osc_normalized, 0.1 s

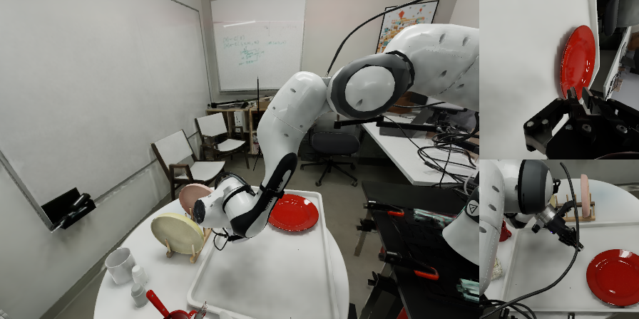R 541 -125 101, -43 -67 -60, -32 -51 80, 19. Camera 424 460 670, 30 -84 -44, -95 -30 -7

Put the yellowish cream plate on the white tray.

[0.116, 0.110, 0.082, -0.024, -0.120, 0.099, 0.27]
